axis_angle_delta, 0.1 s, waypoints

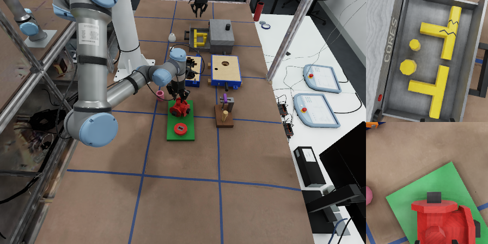R 355 -381 130, 1 0 -100, 92 -39 1, 42. L 453 498 187, 0 0 -100, -98 -22 0, 32. Camera 421 -1147 986, -3 58 -82, 100 6 1

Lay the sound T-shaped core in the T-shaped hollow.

right position: 0.0 0.0 0.0; rotation: 0.56 0.25 -0.79 0.2; gripper: 4.2
left position: 0.2 -0.2 -2.5; rotation: 0.00 0.00 1.00 21.4; gripper: 3.2
